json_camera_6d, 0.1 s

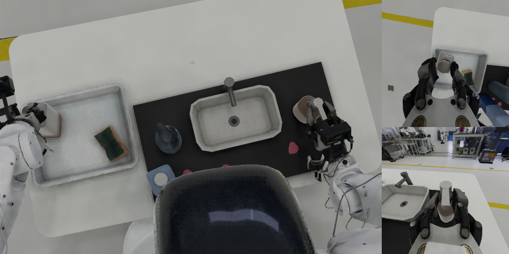R 323 -54 1231, -34 -93 17, 94 -34 5, 31. L -398 -38 1156, -19 -40 90, 94 -33 6, 30. Camera 1348, 0 -15 -99
{"right": {"position": [0.323, -0.054, 1.231], "rotation": [-0.015, -0.179, -0.984, 0.941, -0.335, 0.046], "gripper": 0.031}, "left": {"position": [-0.398, -0.038, 1.156], "rotation": [-0.274, -0.857, -0.437, 0.942, -0.330, 0.056], "gripper": 0.030}}

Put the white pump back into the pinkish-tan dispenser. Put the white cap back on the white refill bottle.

{"right": {"position": [0.323, -0.054, 1.231], "rotation": [-0.015, -0.179, -0.984, 0.941, -0.335, 0.047], "gripper": 0.000}, "left": {"position": [-0.397, -0.032, 1.163], "rotation": [-0.281, -0.866, -0.413, 0.942, -0.331, 0.054], "gripper": 0.000}}
